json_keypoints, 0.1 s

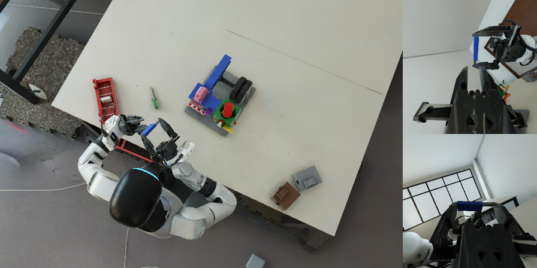R 217 79 309, 41 76 51, 89 -20 -41, 77. L 226 120 273, 16 -70 69, -43 -68 -59, 24. Camera 27 -169 1398, 21 9 -97, 41 -91 0
{"right": {"points": [167.8, -11.3, 247.9, 173.2, 89.1, 329.4, 260.0, 69.5, 289.5]}, "left": {"points": [206.5, 203.9, 189.9, 216.7, 104.4, 259.8, 235.6, 134.6, 286.1]}}

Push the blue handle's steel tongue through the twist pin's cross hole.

{"right": {"points": [167.9, -11.5, 247.9, 191.0, 85.1, 321.1, 242.1, 73.6, 297.6]}, "left": {"points": [206.5, 202.6, 191.3, 216.4, 102.1, 260.0, 235.5, 132.6, 287.1]}}
